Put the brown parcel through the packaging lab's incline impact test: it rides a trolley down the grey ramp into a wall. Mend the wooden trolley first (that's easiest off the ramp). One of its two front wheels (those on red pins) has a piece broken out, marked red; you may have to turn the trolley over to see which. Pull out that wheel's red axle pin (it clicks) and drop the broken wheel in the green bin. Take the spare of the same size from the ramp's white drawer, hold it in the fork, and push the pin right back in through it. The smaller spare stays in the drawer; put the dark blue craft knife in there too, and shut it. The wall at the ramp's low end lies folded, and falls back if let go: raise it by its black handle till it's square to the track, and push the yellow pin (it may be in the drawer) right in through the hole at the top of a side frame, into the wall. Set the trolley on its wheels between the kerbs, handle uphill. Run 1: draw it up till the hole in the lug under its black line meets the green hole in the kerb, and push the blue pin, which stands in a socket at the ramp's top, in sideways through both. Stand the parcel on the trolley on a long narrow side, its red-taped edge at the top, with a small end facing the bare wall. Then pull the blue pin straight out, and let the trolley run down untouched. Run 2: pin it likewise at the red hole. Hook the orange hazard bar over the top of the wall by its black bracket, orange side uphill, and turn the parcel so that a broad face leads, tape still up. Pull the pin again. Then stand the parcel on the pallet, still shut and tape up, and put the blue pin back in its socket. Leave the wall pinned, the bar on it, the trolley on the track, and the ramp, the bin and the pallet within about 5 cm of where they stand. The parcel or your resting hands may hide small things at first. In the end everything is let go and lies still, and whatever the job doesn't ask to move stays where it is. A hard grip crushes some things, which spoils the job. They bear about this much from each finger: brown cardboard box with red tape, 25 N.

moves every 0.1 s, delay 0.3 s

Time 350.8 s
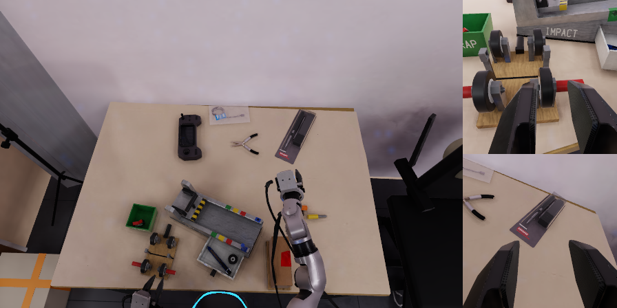C561 R551727355511535593594466502042e555715272 L442758278527527593596502472026e415709233

R507516486496509507500
R506516486496509507500
R509519484495511508500
R505517487495508506500
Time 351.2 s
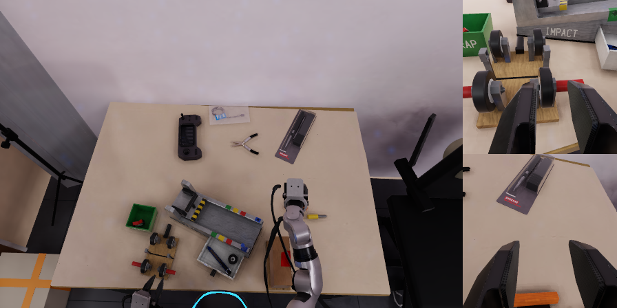C561 R558737347524547585596478485042e555722270 L442758278527527593596502472026e415709233

R506516487495509507500
R509520484494511508500
R506518487495509507500
R508518487496510506500
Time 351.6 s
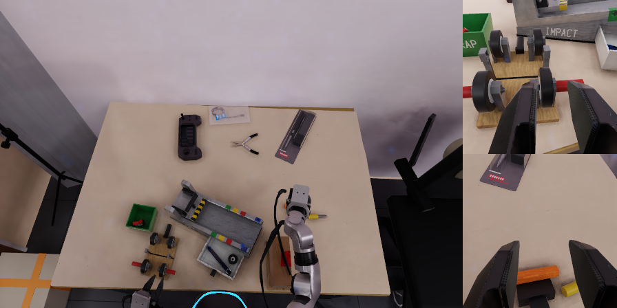C561 R561744342531554578595486472042e555726268 L442758278527527593596502472026e415709233

R510521485495511507500
R507518487495509506500
R507516488496509506500
R506517488496508506500
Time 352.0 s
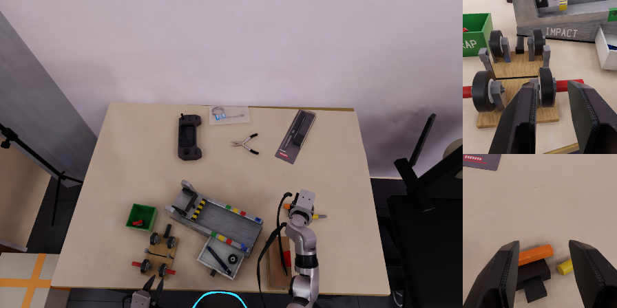C561 R565751336536563569591492460042e554730266 L442758278527527593596502472026e415709233

R506519488495509506500
R503510494498505504500
R501508496498504503500
R501508495498503502500
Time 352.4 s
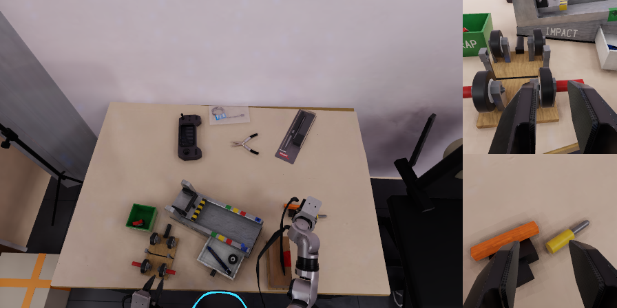C561 R569758331539570559585497448042e554733264 L442758278527527593596502472026e415709233

R502508495498504502500
R500507496498502502500
R500505498499502502500
R499505498499501501500
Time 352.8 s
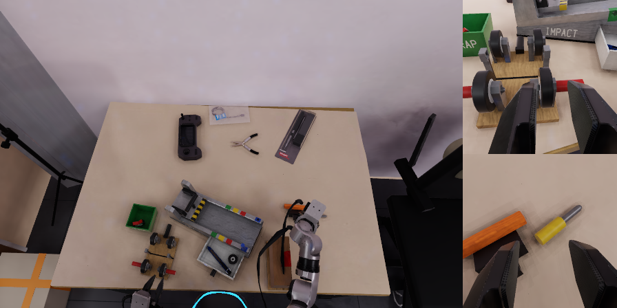C561 R571762328540574554581499441042e554734264 L442758278527527593596502472026e415709233

R499505498499502501500
R499505498499501501500
R498504499
R497501501
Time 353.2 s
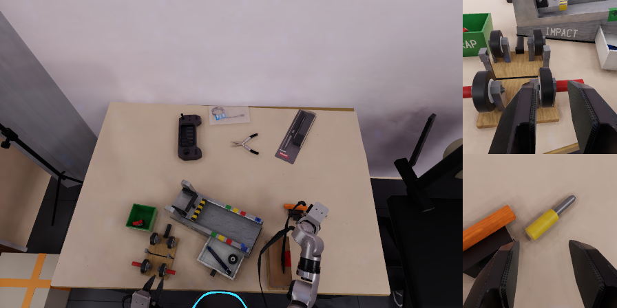C561 R573764326540577550578501437042e554734263 L442758278527527593596502472026e415709233

R497499502
R496498503
R496498503
R496498503
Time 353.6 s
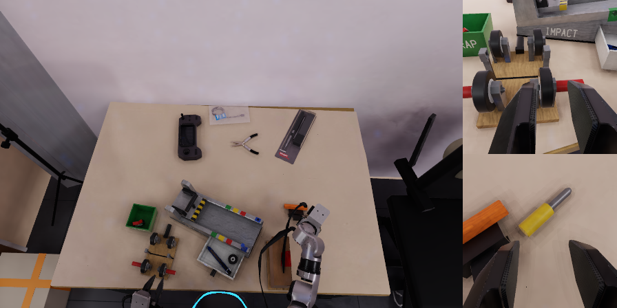C561 R573766325539578548576501435042e554735263 L442758278527527593596502472026e415709233

R496498503
R497498502
R498498501
hold
hold
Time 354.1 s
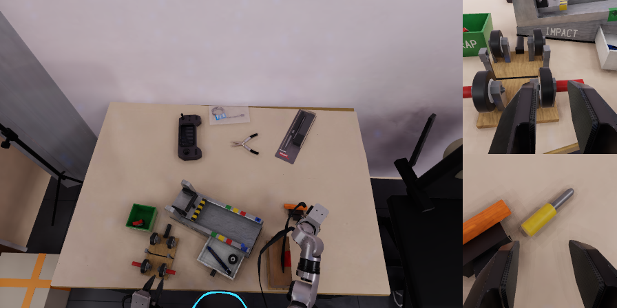C561 R573766325540578549577500436042e554735263 L442758278527527593596502472026e415709233

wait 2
R510503507502506498506
R519505515504511496506
R525509518504513495500
R526512515503511494500
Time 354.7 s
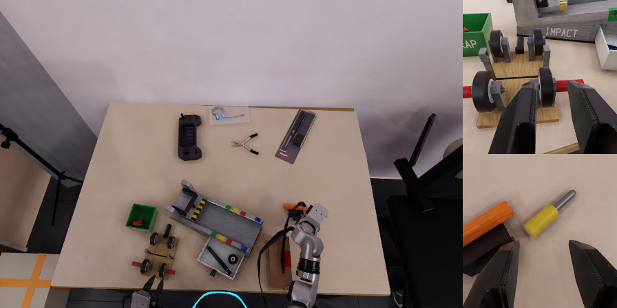C561 R572766326539577550577501437043e553734264 L442758278527527593596502472026e415709233

R520517509502507496500
R515519505501504496500
R508517502
R505513501
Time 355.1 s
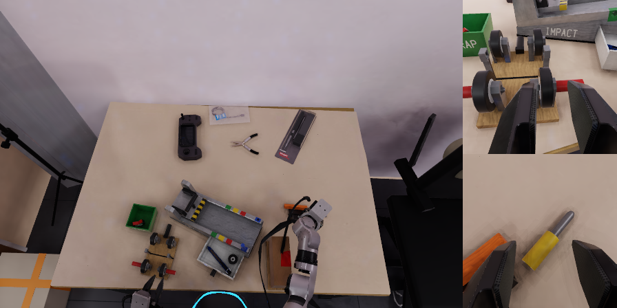C561 R578769332547574548569503428047e552730268 L442758278527527593596502472026e415709233

R503508499499500498500
R503505498
R502501496498499500500
R501500493497499501500
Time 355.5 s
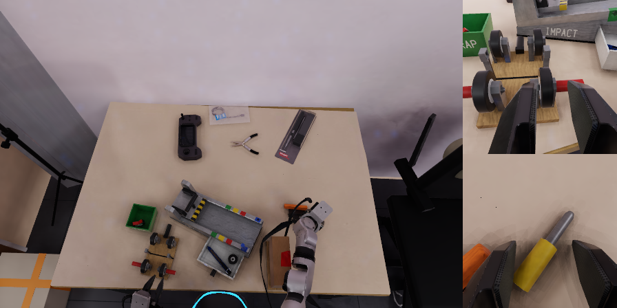C561 R581775332550573547567502426047e550728270 L442758278527527593596502472026e415709233

R499500491496499502500
R499500490496500503500
R497500491496500504500
R496500492495500505500
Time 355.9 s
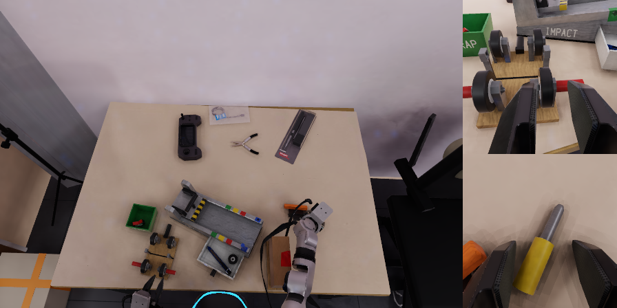C561 R581775331549574546568501426047e550729269 L442758278527527593596502472026e415709233

R497500495496500503460
R499500496498500501460
R500500499499500500466
R500500500500499500486
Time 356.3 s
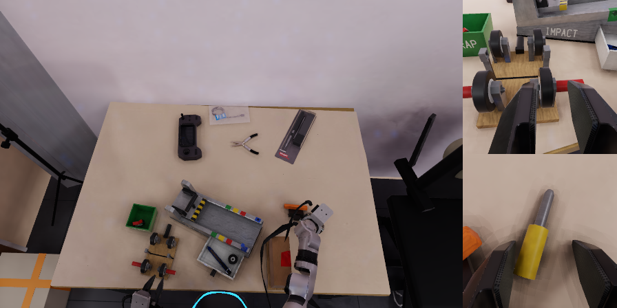C561 R580775328546578542567501426041e552730268 L442758278527527593596502472026e415709233

R501500500500500500486
R501499500500500500486
R501490499
R501480499
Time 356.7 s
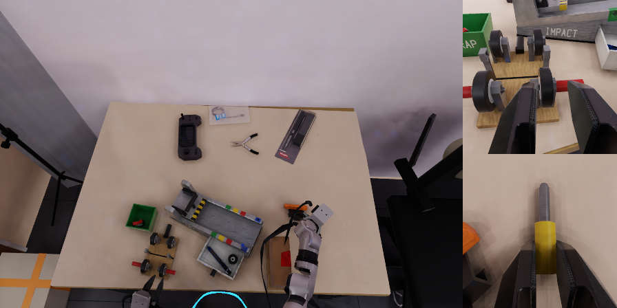C561 R579775328545579542567500426016e552730268 L442758278527527593596502472026e415709233

R501471501
R501469501
R500478502
R499488502
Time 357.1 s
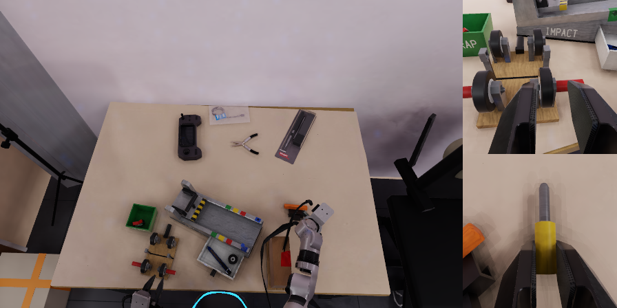C561 R579772327545579541567500426016e552730268 L442758278527527593596502472026e415709233

R500495501
R501496501
R501497501
R501497501
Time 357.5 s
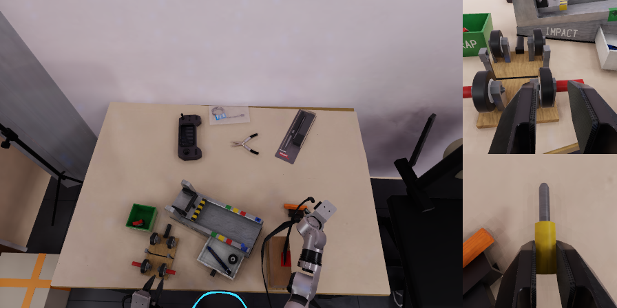C561 R579766327545579541568500426016e553728268 L442758278527527593596502472026e415709233

R501498501
hold
hold
hold
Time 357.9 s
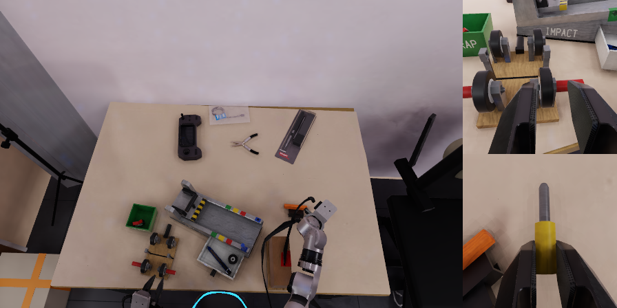C561 R579765327545579541568500426016e553728268 L442758278527527593596502472026e415709233

hold
R493497505500492503490
R487494510501485506490
R481493512500479509490
R478495511499478510490
R479495505498479511490
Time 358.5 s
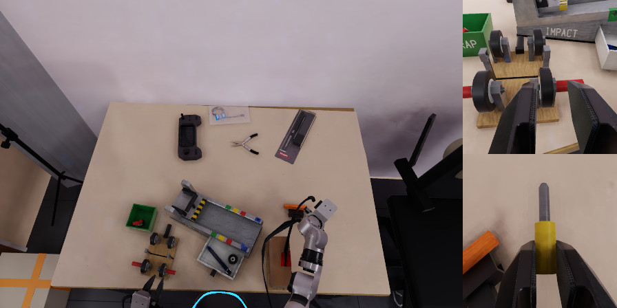C561 R579764329542579544571502429016e554727268 L442758278527527593596502472026e415709233

R480495500497480512490
R481493495497482513490
R480492492496483514490
R478492491497483512490
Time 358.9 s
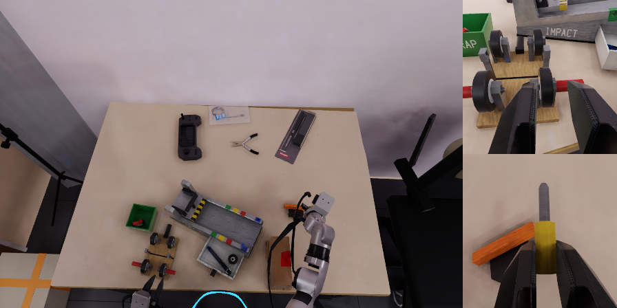C561 R572759333518582554585515449016e556720270 L442758278527527593596502472026e415709233

R477492492498482508490
R475491497501481502490
R473487502505480497490
R472486506507479495490
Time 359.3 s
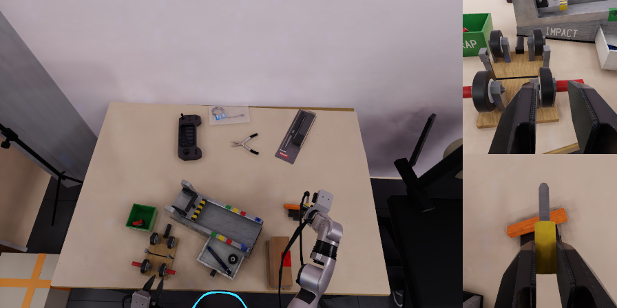C561 R565754332493583555590529467016e558713271 L442758278527527593596502472026e415709233

R471486506508479494490
R472487506508479493490
R472485507510479492490
R473488505508480492490
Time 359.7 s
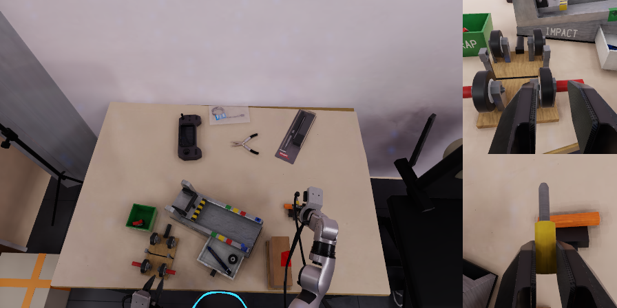C561 R557750333481580557595529491016e558712270 L442758278527527593596502472026e415709233

R472488504508479493490
R473491501507479493490
R474492498506479493490
R473494495505479494490
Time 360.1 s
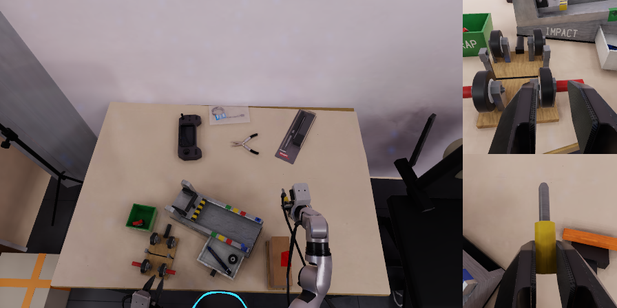C561 R547746335473577558596520517016e558712271 L442758278527527593596502472026e415709233

R473495493504478494490
R474498490503478494490
R475499488503478494490
R474502484501478494490
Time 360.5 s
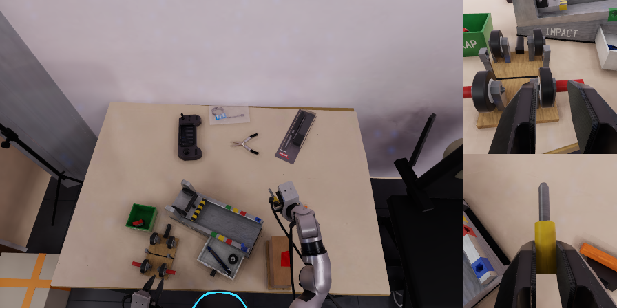C561 R538744334464576555590512543016e558711271 L442758278527527593596502472026e415709233

R474502481500478494490
R474504479499478494490
R476506478499478495490
R475506477499478495490
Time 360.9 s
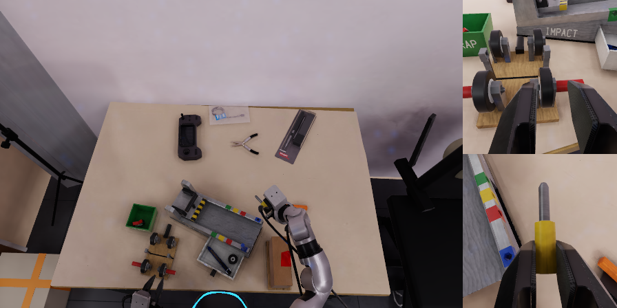C561 R530744329456578544575506565016e558710271 L442758278527527593596502472026e415709233

R475506477499478494490
R477505479499479495490
R480505482499482496490
R482504486499485497490
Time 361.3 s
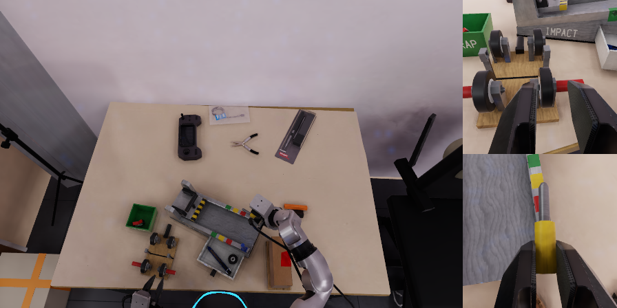C561 R521747321451582529555504583016e558709271 L442758278527527593596502472026e415709233

R488501493500491498490
R490500495500493499490
R492499496501494499490
R490499495501493499490
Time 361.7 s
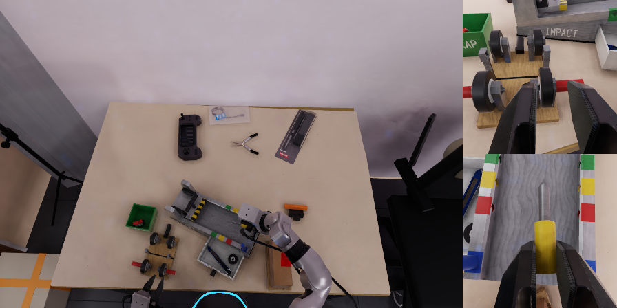C561 R515749315451585516537504593016e557708272 L442758278527527593596502472026e415709233

R491499496501494499490
R491499497501495500490
R492499498501495500490
R492498498501495500490
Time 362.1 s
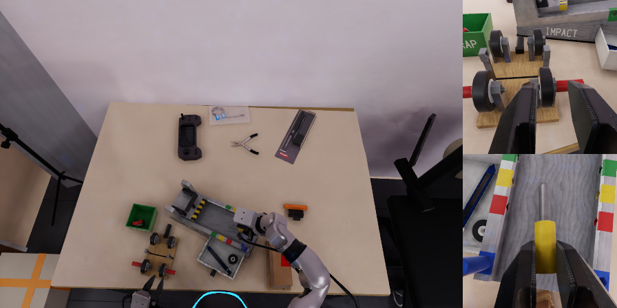C561 R513749312452587511529505595016e556708272 L442758278527527593596502472026e415709233

R493498499501496500490
R495497501
R496497503
R497496504
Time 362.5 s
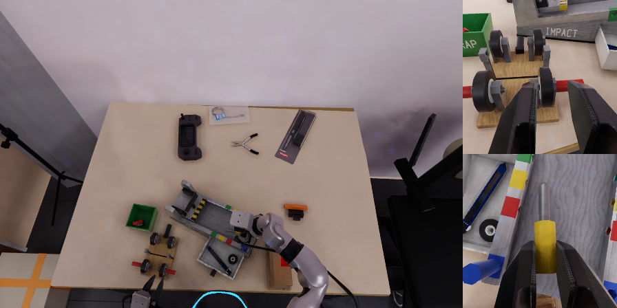C561 R511750310452588507523505597016e555708273 L442758278527527593596502472026e415709233

R497496504
R497496504
R498496504
R498496504
R499498503
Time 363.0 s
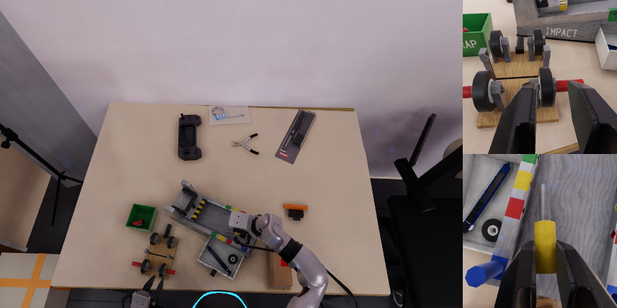C561 R510750310453588506522505597016e555708273 L442758278527527593596502472026e415709233

R500499502
hold
hold
hold
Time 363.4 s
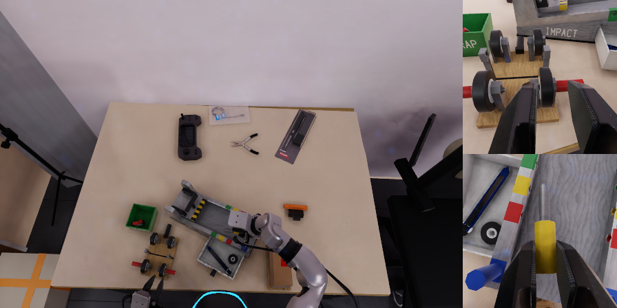C561 R509749311452587507521504598016e554708273 L442758278527527593596502472026e415709233

R500506500 L503491511501499504507
R500511501499500499490 L507482522501499509507
R501516501 L510476531501499512500
R502512501 L507484522501498507500
R503511500500500498490 L507485522501498507500
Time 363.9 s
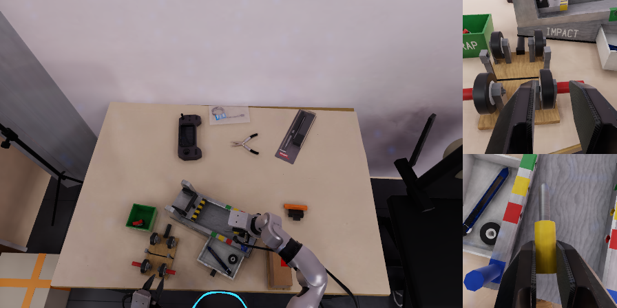C561 R509750311451587507521504598016e554708273 L443756279526528593596505472030e415708234

R501510500 L508482526501498508500
R501512500 L510476533501498511500
R501511500 L512479535499499508500
R502509500 L513482536497501506500
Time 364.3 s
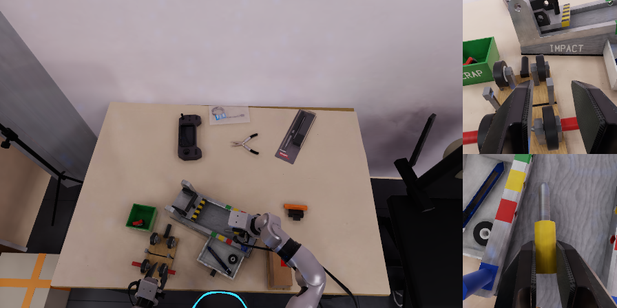C561 R509753311452588507521504598016e554710274 L446750288522529593595516472032e416700238

R502507499 L511486531497501504500
R501505499 L511491533495502501500
R501504499 L513494537493504498500
R501503499 L510495531494503498500
